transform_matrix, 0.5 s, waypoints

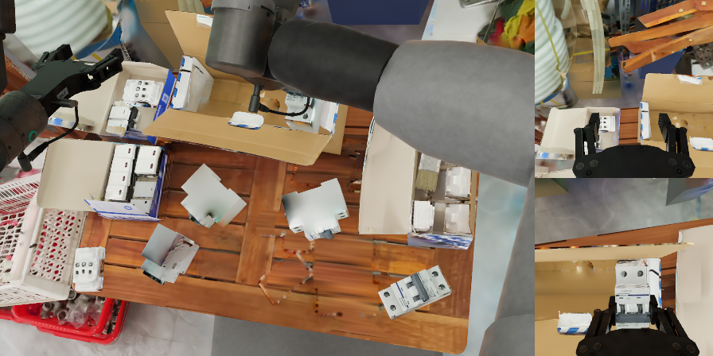R 471 -38 148, 25 -6 -97, -21 -98 0, 37. L 474 225 276, 82 -10 -56, -14 -99 -3, 72. Camera 126 -187 839, 28 26 -92, 6 -97 -25
right matrix: 0.945 -0.212 0.251 0.471 -0.204 -0.977 -0.057 -0.038 0.257 0.003 -0.966 0.148; gripper: 0.037
left matrix: 0.555 -0.144 0.819 0.474 -0.103 -0.989 -0.105 0.225 0.825 -0.026 -0.564 0.276; gripper: 0.072

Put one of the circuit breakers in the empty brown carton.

right matrix: 0.956 -0.208 0.209 0.475 -0.204 -0.978 -0.043 -0.038 0.213 -0.001 -0.977 0.135; gripper: 0.023
